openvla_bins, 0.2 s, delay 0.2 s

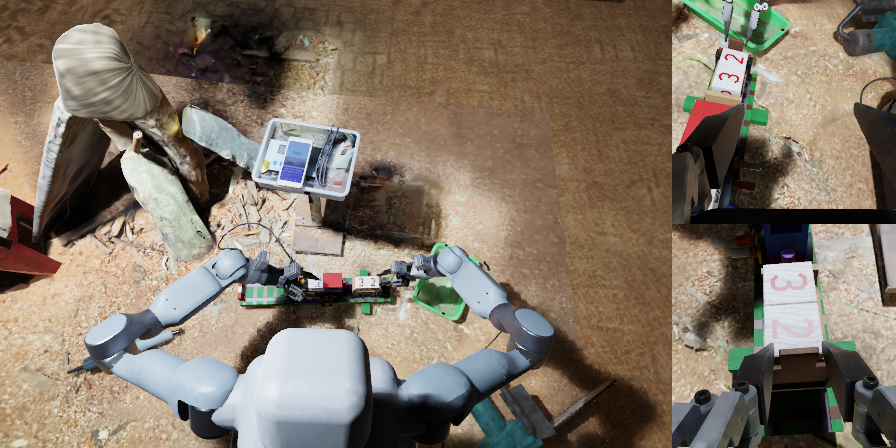R 169 207 1430, -70 29 65, 1 -91 42, 33. L -61 212 1272, 86 30 42, 7 75 -66, 71. Camera 1568, 0 -40 -92

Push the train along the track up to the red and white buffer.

128 128 128 128 128 128 103 128 130 128 128 128 127 188
